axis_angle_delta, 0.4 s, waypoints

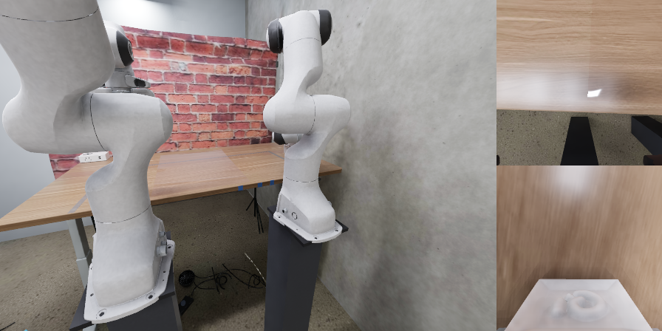R 346 -525 34, 2 -17 -99, 99 13 0, 51. L 332 253 303, 0 0 -100, -1 -100 0, 78. Camera -458 138 382, 86 -38 -34, -40 -92 0

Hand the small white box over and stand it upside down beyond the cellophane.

right position: 0.6 1.7 3.6; rotation: 0.99 0.13 -0.03 1.1; gripper: 4.6
left position: 1.2 -2.1 -1.0; rotation: -1.00 -0.01 0.01 7.4
